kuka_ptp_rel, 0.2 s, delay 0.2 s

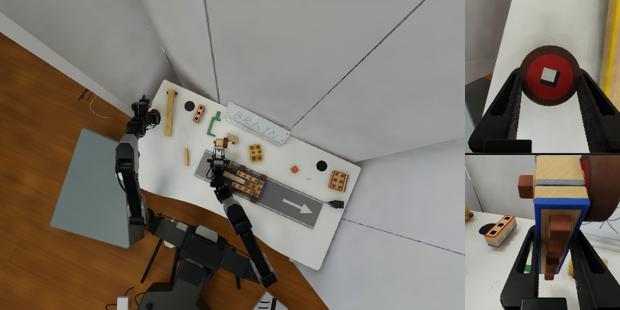R joints 52 156 -96 -70 -31 -2, 465 127 151, 93 36 5, 36 -93 -9, 31. L joints 24 136 -92 11 -6 4, 491 527 50, 48 13 -87, 29 -96 2, 51. Camera 330 -4 1430, 10 4 -99, 41 -91 0

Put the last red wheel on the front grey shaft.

R: PTP_REL {A1 0.82, A2 -2.66, A3 2.93, A4 1.79, A5 -2.67, A6 2.29}
R: GRIP(0.0)
L: PTP_REL {A1 -2.23, A2 -0.17, A3 -4.81, A4 8.91, A5 -0.22, A6 -8.02}
L: GRIP(10.0)
